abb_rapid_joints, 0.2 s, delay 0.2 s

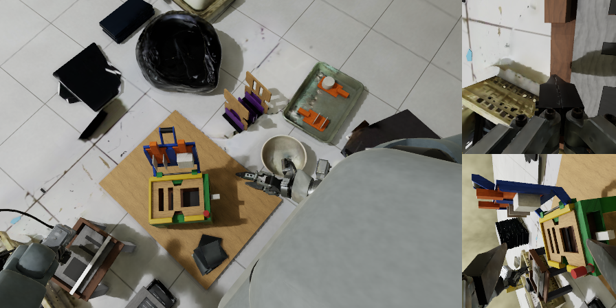R joints -116 34 3 127 113 28 -15, 243 -136 303, 83 38 -40, -37 -17 -91, 78. L joints -31 -45 117 -80 -48 22 12, 540 381 183, 33 7 -94, -92 -19 -34, 0. Camera 123 51 1200, 21 -23 -95, -75 -67 0
T_ROB_R: MoveAbsJ [-116.0,34.1,2.5,127.0,113.5,27.7,-15.2], vmax, fine, tool0;
T_ROB_R: g_MoveTo 77.7;
T_ROB_L: MoveAbsJ [-30.7,-44.6,116.6,-79.9,-47.9,21.9,11.7], vmax, fine, tool0;
T_ROB_L: g_MoveTo 0.0;

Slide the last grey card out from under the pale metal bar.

T_ROB_R: g_MoveTo 78.0;
T_ROB_L: MoveAbsJ [-28.1,-45.7,116.3,-78.3,-48.6,21.0,10.1], vmax, fine, tool0;
